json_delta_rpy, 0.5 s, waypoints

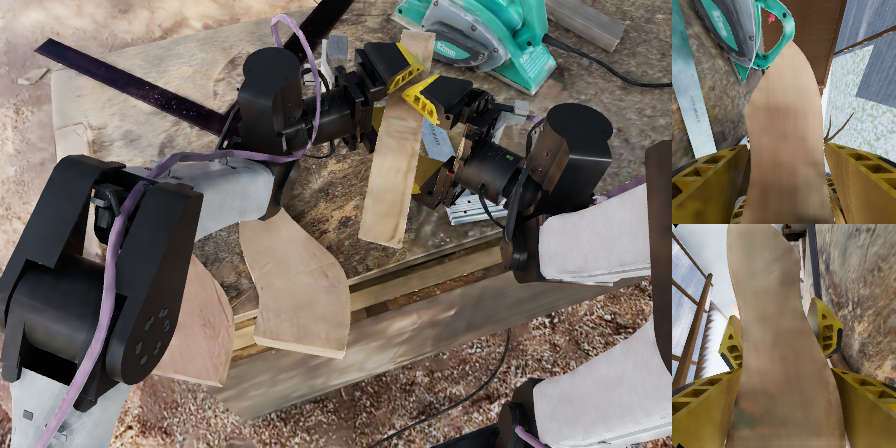R 357 -227 145, 84 54 -9, -17 10 -98, 85. L 412 -251 143, 8 -100 0, -1 0 100, 76. Camera 29 -23 595, 45 -17 -87, -32 -95 1

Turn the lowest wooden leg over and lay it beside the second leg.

{"right": {"position": {"x": -0.1, "y": -0.2, "z": -0.7}, "rotation": {"roll": 0.0, "pitch": 0.2, "yaw": -0.1}, "grip": 0.47}, "left": {"position": {"x": 0.3, "y": -0.5, "z": 2.3}, "rotation": {"roll": -0.2, "pitch": -0.3, "yaw": -0.1}, "grip": 0.27}}
